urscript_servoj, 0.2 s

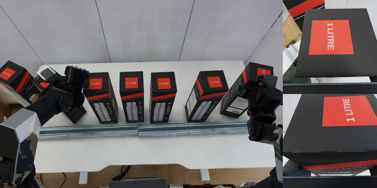R joints -15 103 -35 -51 -4 1, 417 -455 251, 91 -32 -26, -33 -94 1, 84. L joints -20 112 -82 25 57 -51, 420 326 269, 57 68 -45, 77 -64 0, 84. Camera 21 -11 891, 49 0 -87, -3 -100 -1
servoj([-0.2535, 1.7898, -0.6044, -0.8936, -0.0661, 0.0137]) # right
rq_move(34) # right
servoj([-0.3455, 1.9614, -1.4273, 0.4433, 0.9890, -0.8934]) # left
rq_move(34) # left

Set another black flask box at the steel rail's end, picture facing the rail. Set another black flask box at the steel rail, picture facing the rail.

servoj([-0.2538, 1.7859, -0.6085, -0.8706, -0.0679, 0.0113]) # right
rq_move(52) # right
servoj([-0.3467, 1.9672, -1.4306, 0.4504, 0.9918, -0.8906]) # left
rq_move(52) # left
